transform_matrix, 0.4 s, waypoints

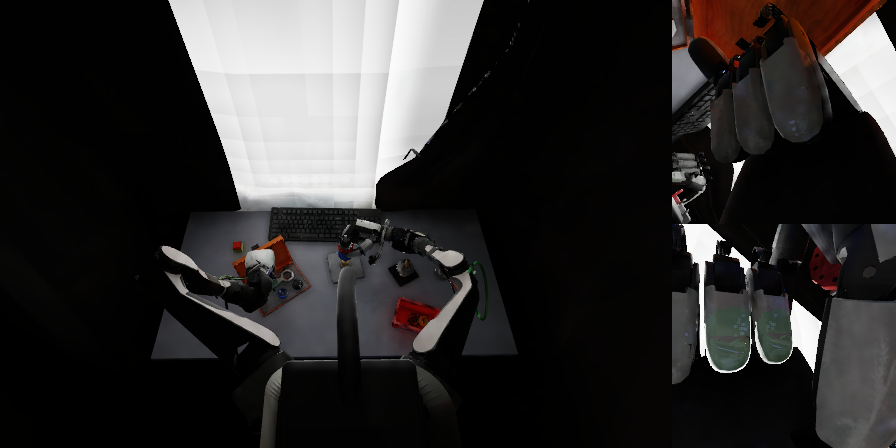R 414 -5 128, -65 73 21, -74 -67 0, 21, tips 38 93 75, 40 49 82, 18 74 8, 34 71 -5, 48 69 -18. L 333 246 73, 14 -50 -86, 96 27 0, 36, tips 29 -100 89, 32 -41 96, 16 -73 20, 28 -76 2, 48 -71 -4. Camera -169 15 1170, 55 1 -83, 2 -100 0
right matrix: -0.139 -0.745 -0.653 0.414 0.153 -0.667 0.729 -0.005 -0.979 0.001 0.206 0.128; gripper: 0.021; thumb: 0.038 0.093 0.075; index: 0.040 0.049 0.082; middle: 0.018 0.074 0.008; ring: 0.034 0.071 -0.005; little: 0.048 0.069 -0.018
left matrix: -0.235 0.962 0.140 0.333 0.825 0.273 -0.495 0.246 -0.515 -0.001 -0.857 0.073; gripper: 0.036; thumb: 0.029 -0.100 0.089; index: 0.032 -0.041 0.096; middle: 0.016 -0.073 0.020; ring: 0.028 -0.076 0.002; little: 0.048 -0.071 -0.004

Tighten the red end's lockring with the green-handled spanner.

right matrix: -0.140 -0.745 -0.652 0.414 0.153 -0.667 0.729 -0.005 -0.978 0.002 0.207 0.128; gripper: 0.010
left matrix: -0.494 0.837 0.235 0.320 0.757 0.547 -0.359 0.266 -0.429 0.001 -0.904 0.055; gripper: 0.031; thumb: 0.029 -0.099 0.089; index: 0.032 -0.041 0.097
